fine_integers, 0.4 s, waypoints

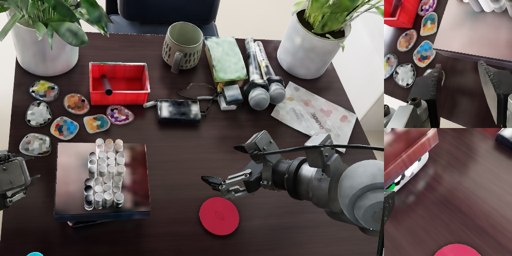R 412 -21 164, 56 50 -65, 67 -75 0, 100. L 405 315 167, 59 -44 -67, -80 -36 -48, 29. Camera 4 217 853, 56 -23 -79, -13 -97 19
41250,-2142,16413,-24421,-9293,-11187,10040,40480,31543,16681,-22357,17679,-12638,2893

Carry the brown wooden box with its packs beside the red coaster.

37985,7023,14645,-24240,-11409,-9276,10040,40168,31326,15183,-20096,20729,-10082,230
